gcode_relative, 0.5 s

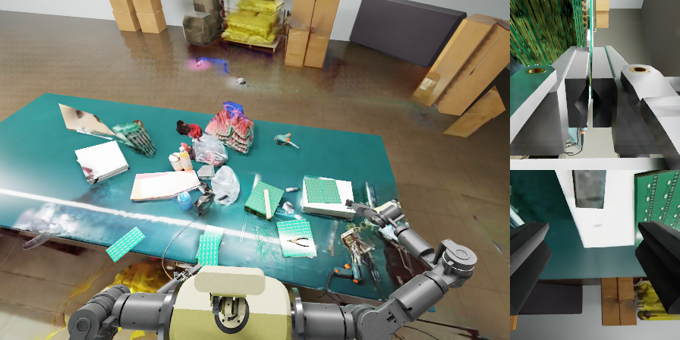R 611 -632 166, 71 -14 -69, 20 98 1, 54. L 231 227 77, 68 -74 0, 1 0 100, 2. Camera -65 -49 1236, 64 1 -77, 5 -100 2

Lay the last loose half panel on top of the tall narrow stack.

T1 G91 G1 X0.0 Y0.0 Z0.0 A0.0 B0.0 C0.0 S56.0
T2 G91 G1 X0.6 Y1.3 Z-0.3 A0.4 B0.5 C0.5 S46.3
